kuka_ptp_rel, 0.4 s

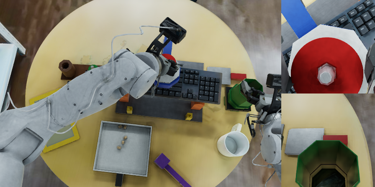R joints -69 -28 61 -108 -30 25 17, 549 -330 223, 93 7 -37, 8 -100 0, 114. L joints 23 -72 -31 -88 37 23 -61, 564 -17 267, 59 -38 -71, -53 -85 1, 72. Camera 221 22 918, 31 5 -95, 16 -99 0

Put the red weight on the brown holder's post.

R: GRIP(114.7)
L: PTP_REL {A1 -0.98, A2 0.03, A3 -0.44, A4 -0.28, A5 -0.34, A6 0.12, A7 -1.18}
L: GRIP(30.3)
